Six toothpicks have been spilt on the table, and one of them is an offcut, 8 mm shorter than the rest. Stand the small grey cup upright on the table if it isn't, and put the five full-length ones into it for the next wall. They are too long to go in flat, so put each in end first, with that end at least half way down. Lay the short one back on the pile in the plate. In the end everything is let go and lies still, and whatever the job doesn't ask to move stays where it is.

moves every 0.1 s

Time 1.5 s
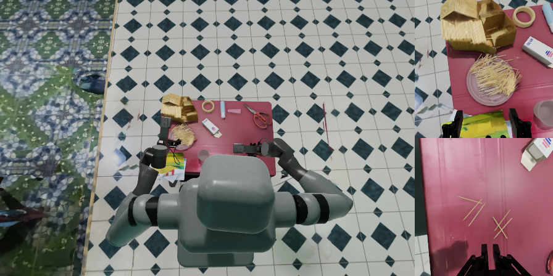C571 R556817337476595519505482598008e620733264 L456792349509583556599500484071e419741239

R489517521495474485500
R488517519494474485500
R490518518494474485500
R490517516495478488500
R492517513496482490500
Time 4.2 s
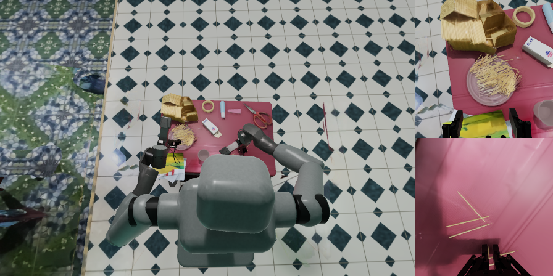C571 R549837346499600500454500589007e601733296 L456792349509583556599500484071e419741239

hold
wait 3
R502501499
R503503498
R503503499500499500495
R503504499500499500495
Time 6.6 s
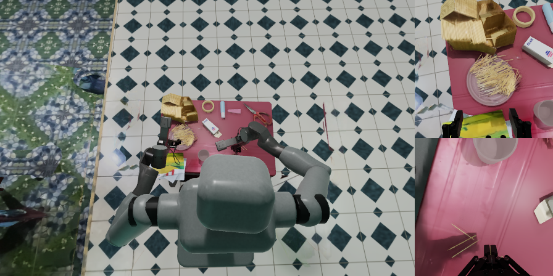C571 R534822344475597501477493597001e607733290 L456792349509583556599500484071e419741239

R461484493499515515500
R460485492499515515500
R458487491498514516500
R458489491498514517500
R458491492498515516500
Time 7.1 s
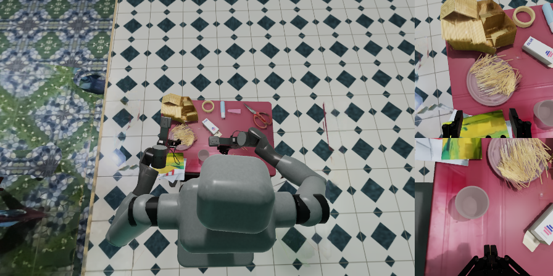C571 R514815342450586510506492599001e604740281 L456792349509583556599500484071e419741239

R458492490498515516500
R458493490498514516500
R460494491498514515500
R466497492498512512500
R472499492498510510500
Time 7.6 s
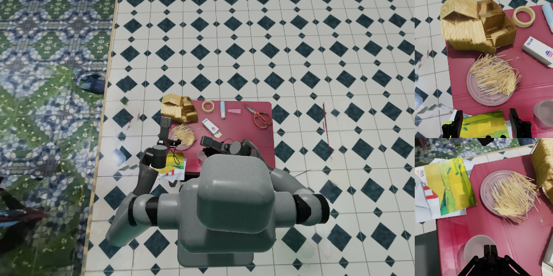C571 R495812339435572522530498595001e595748269 L456792349509583556599500484071e419741239

R481501495499506507500
R487502496499503504500
R495502499
hold
hold
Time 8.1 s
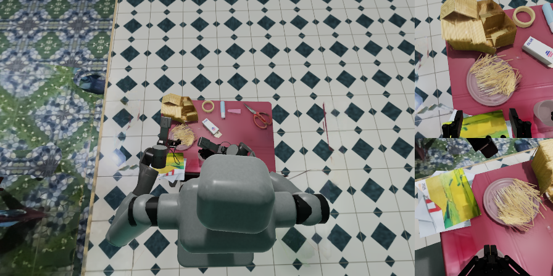C571 R490813338432569524534500594001e591749266 L456792349509583556599500484071e419741239

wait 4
R500506501
R500512501500501500500
R500518500
R499522499
R500521499
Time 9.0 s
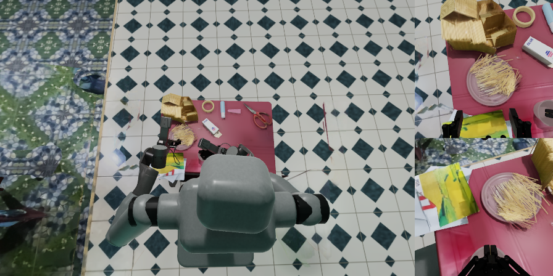C571 R490820338432569525535501594001e589750266 L456792349509583556599500484071e419741239

R500516499
R500508500501500499509
R499505500501499499509
R499502499500499500507
hold
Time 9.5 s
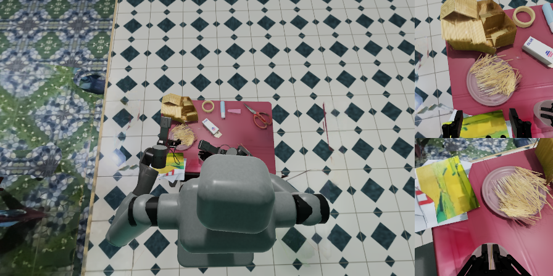C571 R490824338432569525535500594008e588750266 L456792349509583556599500484071e419741239

hold
hold
R501491500
R504484500
R525481505496504494500
R545483509492508487500
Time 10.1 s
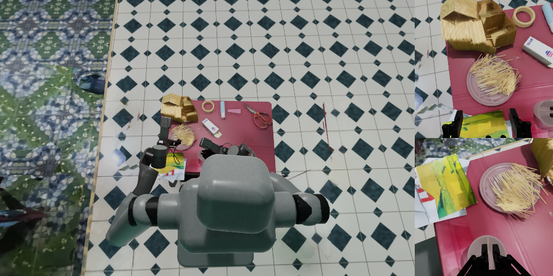C571 R497819338438575524539503592008e591749267 L456792349509583556599500484071e419741239

R558489518490511482500
R562497521488512479500
R565504525488513477500
R564508526488514477500
R561514525488514477500
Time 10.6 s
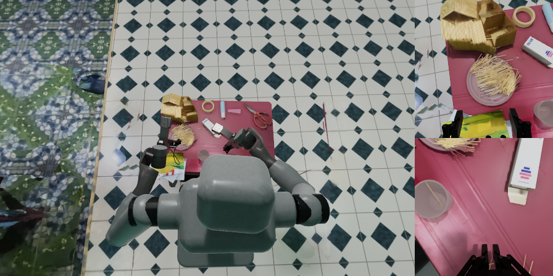C571 R530822347477596512561504579008e594746276 L456792349509583556599500484071e419741239

R557518523488512478500
R544520518490510483500
R540526510489511486500e457506508
R529529500490509491500e470503507
R510519500496504498500
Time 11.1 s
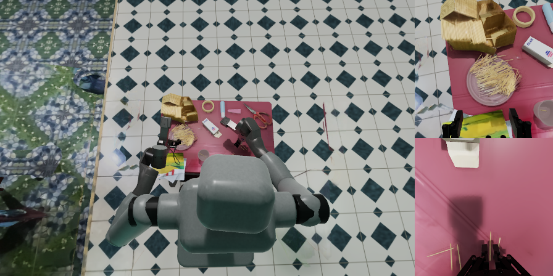C571 R548832353500600500571500571008e581747282 L456792349509583556599500484071e419741239

R501506502
R501502501
hold
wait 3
R500503501
R500508502500499500500
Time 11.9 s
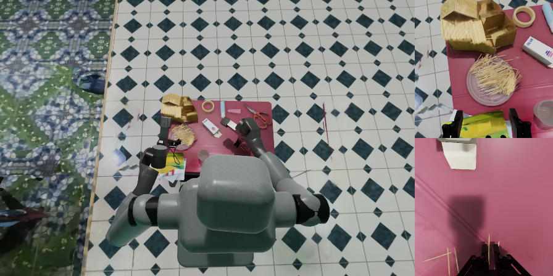C571 R548834353500600501571500571008e579747282 L456792349509583556599500484071e419741239

R500510500
R500508500
R500506500
R500506499
R500504500500500500495
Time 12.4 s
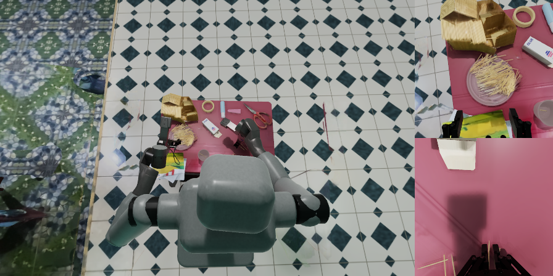C571 R548837354500600501570500571006e577747283 L456792349509583556599500484071e419741239

R500503499500500500495e492502497
R500502498e493502497
R498502496
R499502497
R499501498
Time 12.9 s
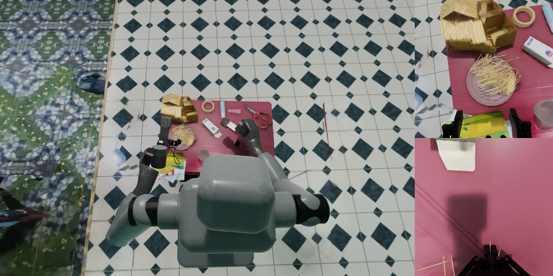C571 R548837354500600501570500571001e575748282 L456792349509583556599500484071e419741239

hold
hold
hold
hold
R500495499
R499488499
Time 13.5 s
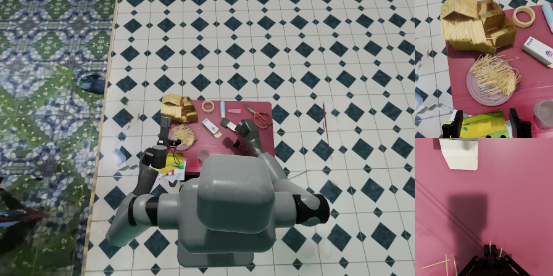C571 R548836353500600500571500571001e576748280 L456792349509583556599500484071e419741239

R490476499504499505500
R481468497509498509500
R467467490512498513500
R458470486514499516500
R451474484514499517500
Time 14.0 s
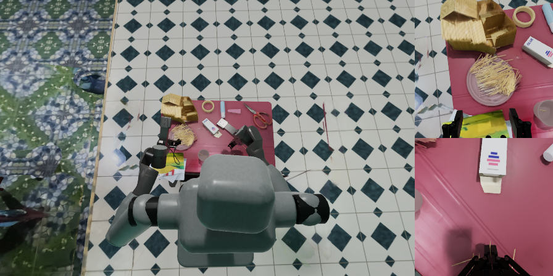C571 R533821351480596519568500573001e578752265 L456792349509583556599500484071e419741239

R449478482514499517500
R447481481514498517500
R447485479513498517500
R448489481512499517500
R449492481512499516500
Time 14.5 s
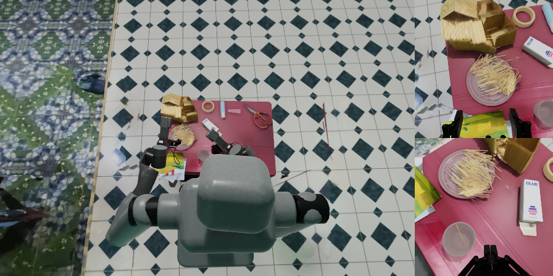C571 R506812344453578542565499576001e568752243 L456792349509583556599500484071e419741239

R458498484510499513500e502496480
R465503484507499510500e511499491
R479509489505498505500
R485511492502499503500
R494519497
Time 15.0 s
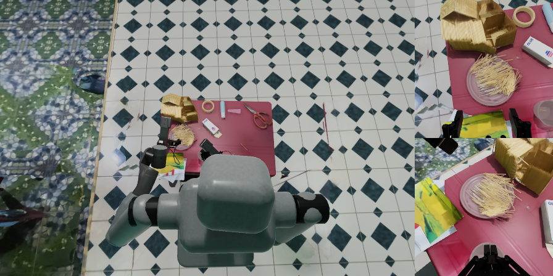C571 R493815339443566548565500576001e568751238 L456792349509583556599500484071e419741239

R497524499e511503514
R501525501e515504518
R502522503
R500511502
R500503502
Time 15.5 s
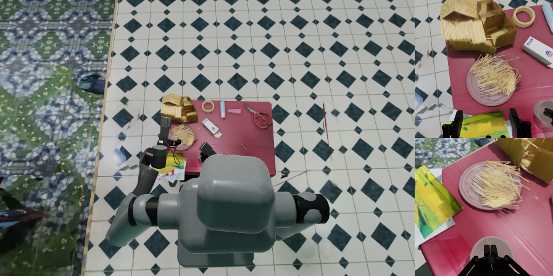C571 R493825338443567548565501576001e571752243 L456792349509583556599500484071e419741239

R499498503
R499498503
R499498502
R499498503
R499498502
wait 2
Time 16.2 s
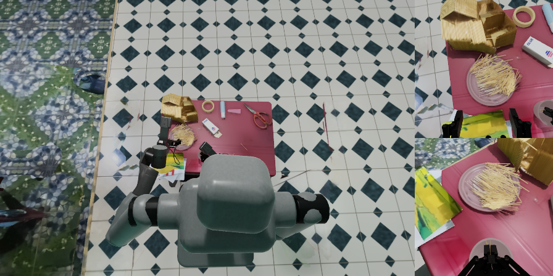C571 R493825339443566548565500576001e571752243 L456792349509583556599500484071e419741239

hold
R500499500500500500511
R500498500500500500511
R502491499500500500508
R505485497e516499499
R527484501495501494500e525500504
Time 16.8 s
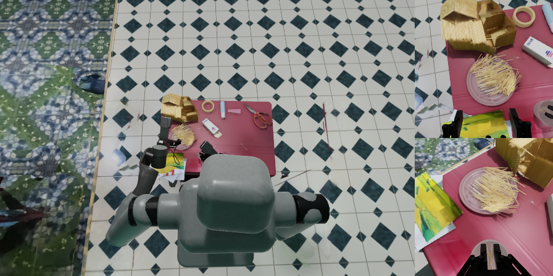C571 R495821338444568547565501576011e574752244 L456792349509583556599500484071e419741239

R548485507489502487500
R561487519486504484500
R567495525484505481500
R570503528483506479500
R569505530484505480500
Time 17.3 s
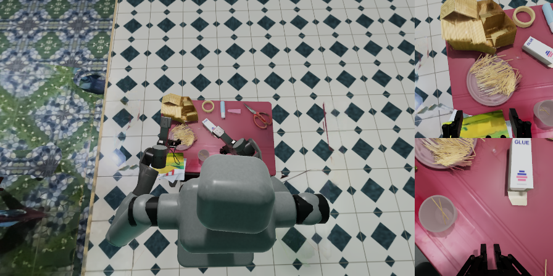C571 R525820344472593524571504570011e583752259 L456792349509583556599500484071e419741239

R567512527483505480500
R566517527483505479500
R551521519484506484500e475495538
R545523516486506487500e486491539
R526518511493504494500
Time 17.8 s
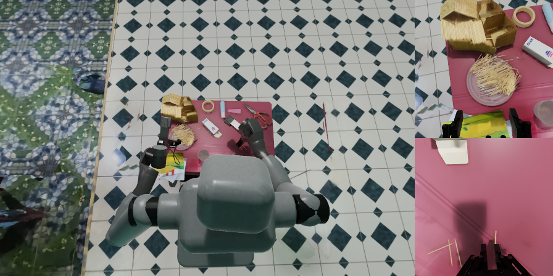C571 R552830353499600501576500565011e579749278 L456792349509583556599500484071e419741239

R511513506
R503508501
R502503500
hold
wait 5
R500504500
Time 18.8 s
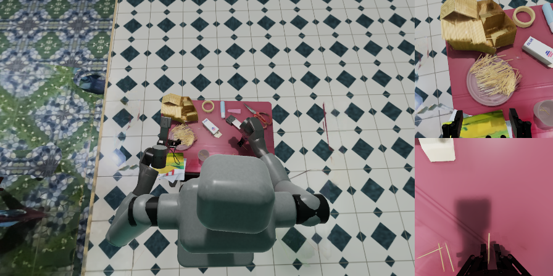C571 R554833354500600500577500564011e577749280 L456792349509583556599500484071e419741239

R500509500500499500500
R500510500
R500508500
R500506500
R500506500
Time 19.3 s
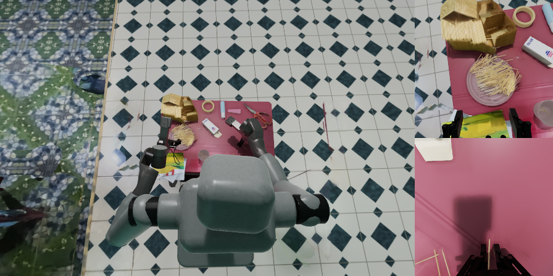C571 R554837354500600500576500565011e575749280 L456792349509583556599500484071e419741239

R500505500500500500495
R500504499500500500495
R499503497500500500495
R500502497
R500502497
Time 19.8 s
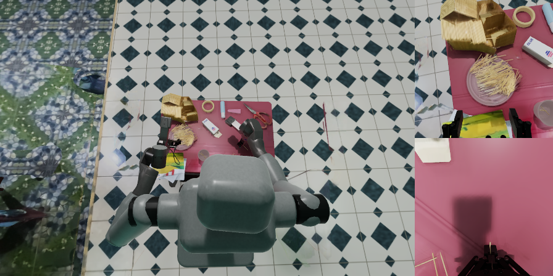C571 R553837354500600501576499565001e575749280 L456792349509583556599500484071e419741239

R500502498
R500501498
R500501498
R500501498
R500501498
R500501498
R500495498
R499488498
R489476499505499504500
R478467498509497508500
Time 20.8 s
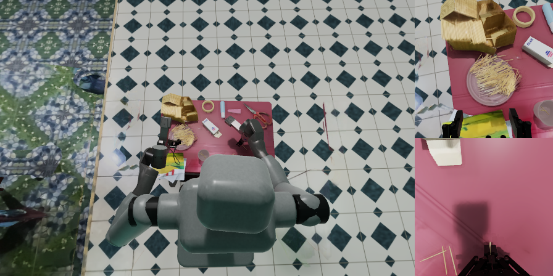C571 R550831353496600504576500565001e576750275 L456792349509583556599500484071e419741239

R462467490512496512500
R453469488514496514500
R445473484515496516500
R444476483515496517500
R442481481514496517500
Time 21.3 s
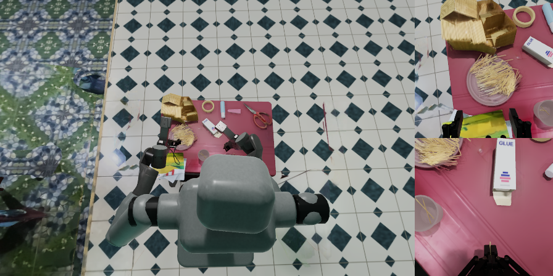C571 R525817348470591529570500572001e572753254 L456792349509583556599500484071e419741239

R443484482514497516500
R443489481513497516500
R445492481512497515500e497495472
R453498484510497512500e507497484
R462503485509496509500
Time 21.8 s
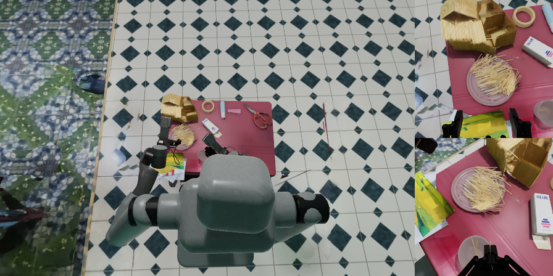C571 R498812342447571546565500576001e566751239 L456792349509583556599500484071e419741239

R476508490505498505500
R485511493502499502500e508502505
R492517499e514504513
R498524501
R501524502
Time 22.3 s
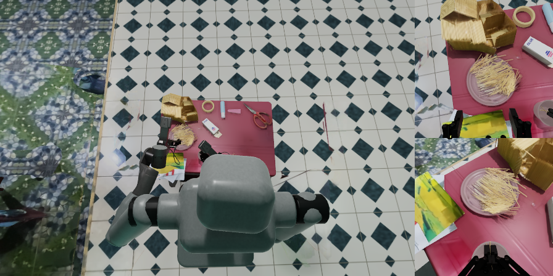C571 R492821338444567548564500577001e569751241 L456792349509583556599500484071e419741239

R501521502
R501511504e507502512
R501503505e508502509
R500498504
R500498503
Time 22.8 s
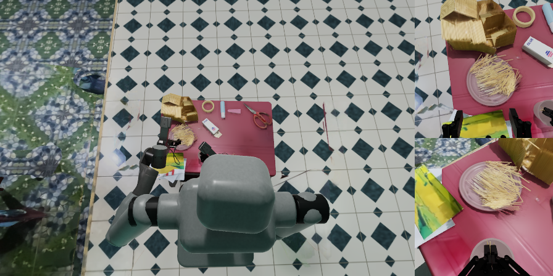C571 R492825339444568547564500577001e570752243 L456792349509583556599500484071e419741239

R500498503
R500498503
R500499502
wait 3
R500499500500500500511
R500498500500500500511
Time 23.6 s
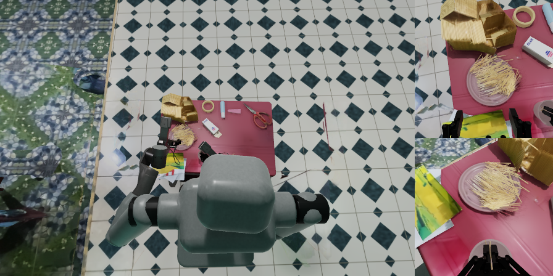C571 R492825339444568548564499577006e571752244 L456792349509583556599500484071e419741239

R502491498500500500508
R504484496e517500499
R511483493501489495500e534500512
R519486493503478489500
R526489500505474486500
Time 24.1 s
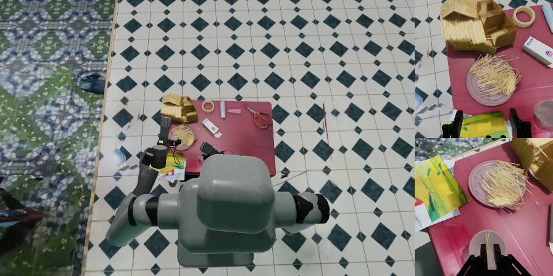C571 R498819336442573537548493588011e583751249 L456792349509583556599500484071e419741239

R526493500505472485500
R527497500505472484500
R527498501506472485500
R526500500506472485500
R527503500505472485500
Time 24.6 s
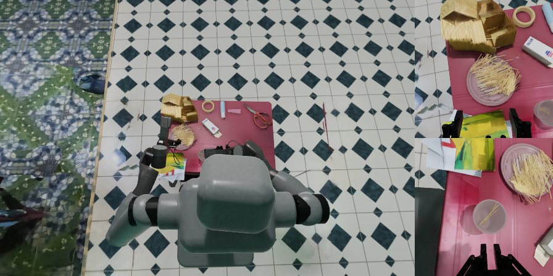C571 R510818333450585515495480598011e599746267 L456792349509583556599500484071e419741239

R526504500504472485500
R528506502505472484500
R526506501505472485500
R526507500504472485500
R526509500504472485500
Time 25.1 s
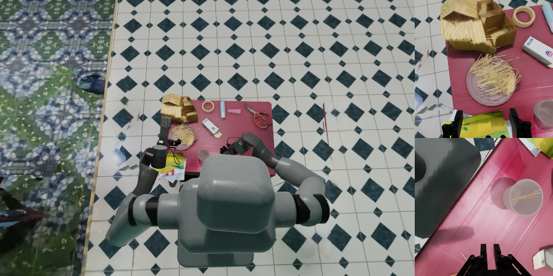C571 R523822331471596500442483580011e604739282 L456792349509583556599500484071e419741239

R525510501505473485500
R523512500504473485500
R521512499504473485500e495487526
R517513500503477487500e494488524
R516514501503481489500
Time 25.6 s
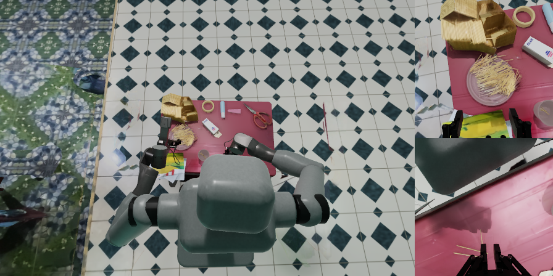C571 R534828331496600499411497545011e602734293 L456792349509583556599500484071e419741239

R510514501502489494500
R505514499500496498500
R502508500e498497505
R500503499e500496505
hold
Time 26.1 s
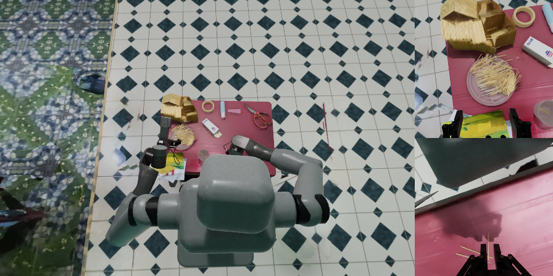C571 R536833330500600499408500539011e601733295 L456792349509583556599500484071e419741239

hold
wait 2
R500504500
R501509499501499500500
R501510498
R501510496
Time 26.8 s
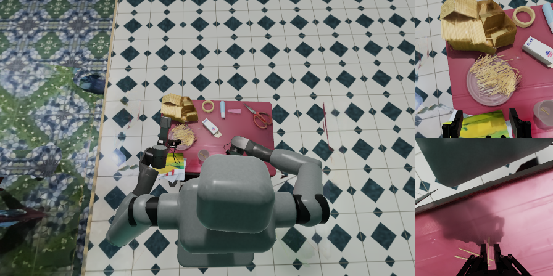C571 R536835331500600501408500538011e600734295 L456792349509583556599500484071e419741239

R500508497e497498505
R500507498e497497506
R501504501500500499495
R501504501500500500495
R502503499500500500495
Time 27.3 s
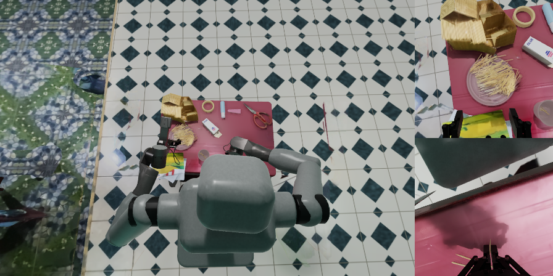C571 R536837331499600500408499538002e599733297 L456792349509583556599500484071e419741239

R502502499
R502501499
R502501499
R502501499
R502501499
R502501499
R501501499
R501495499
R501489499
R491473503501502503500
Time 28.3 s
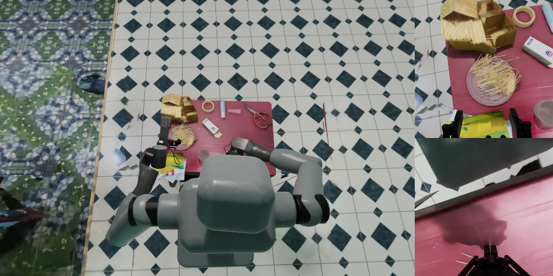C571 R536835330500600500408500539001e600733297 L456792349509583556599500484071e419741239

R482460509502505507500
R465458517504507511500
R453462522505508513500e494494511
R441471525505509514500e482500512
R438479528506509514500
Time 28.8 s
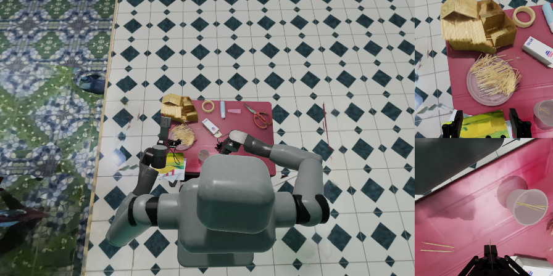C571 R516819339481598509416479550001e598731300 L456792349509583556599500484071e419741239

R436489526505509514500
R436495524504509514500
R437501523504509513500
R437505524504509513500
R442511521503509513500
